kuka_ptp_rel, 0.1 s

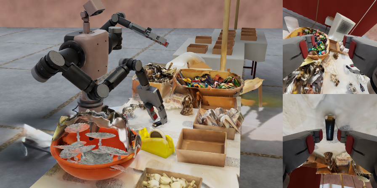R joints -50 114 -149 76 23 -88 4, 446 30 30, 19 40 -90, -90 44 1, 58. L joints 2 -44 -52 -123 56 -61 157, 345 483 406, 93 -2 -37, 11 -94 33, 106. Camera 951 -1677 846, -32 88 -34, 94 34 0

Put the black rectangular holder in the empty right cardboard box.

R: PTP_REL {A1 -0.29, A2 -0.08, A3 -0.17, A4 0.07, A5 -0.16, A6 0.17, A7 0.03}
R: GRIP(60.0)
L: GRIP(106.0)
